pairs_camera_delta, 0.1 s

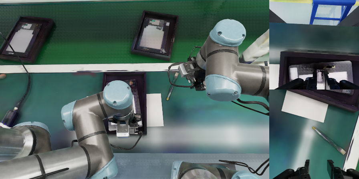R 235 -32 708, 2 35 94, -28 -90 34, 39. L -38 140 731, 2 42 91, -100 2 1, 15. Camera 779, -4 -40 -91

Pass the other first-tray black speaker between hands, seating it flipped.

R: position x=-53 y=+1 z=-15 rotation rx=+12.7 ry=-2.3 rz=+14.6 grip=+1 | L: position x=-22 y=-52 z=-23 rotation rx=-12.3 ry=-0.1 rz=+13.5 grip=-15
